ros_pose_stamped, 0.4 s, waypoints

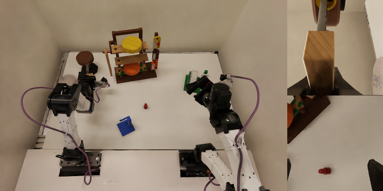R 266 -256 279, 90 6 -43, -23 -77 -59, 82. L 476 359 119, 98 19 -4, -4 0 -100, 15. Camera -166 -8 964, 50 -1 -86, 0 -100 1
right_pose: {position: {x: 0.2658, y: -0.2564, z: 0.2792}, orientation: {x: -0.800, y: 0.270, z: -0.496, w: 0.203}}
right_gripper: {position: 0.0824}
left_pose: {position: {x: 0.4759, y: 0.3594, z: 0.1192}, orientation: {x: -0.557, y: 0.460, z: -0.437, w: 0.536}}
left_gripper: {position: 0.0146}

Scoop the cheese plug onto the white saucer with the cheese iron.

right_pose: {position: {x: 0.2658, y: -0.2564, z: 0.2794}, orientation: {x: -0.800, y: 0.270, z: -0.497, w: 0.203}}
left_pose: {position: {x: 0.4768, y: 0.3709, z: 0.1203}, orientation: {x: -0.561, y: 0.451, z: -0.432, w: 0.544}}
left_gripper: {position: 0.0000}
